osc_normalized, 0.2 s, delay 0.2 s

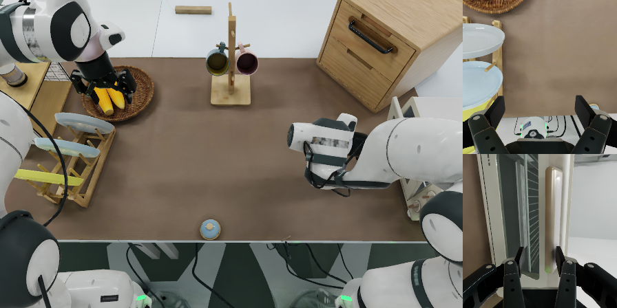R 413 -474 150, 0 -97 -25, -1 -25 97, 45. L 477 352 304, -8 -4 -100, -2 -100 4, 88. Camera -42 42 949, 48 -1 -88, -1 -100 1

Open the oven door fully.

[0.002, 0.032, -0.016, 0.000, 0.003, 0.004, -0.11, 0.000, 0.000, 0.000, 0.000, 0.000, 0.000, -1.00]
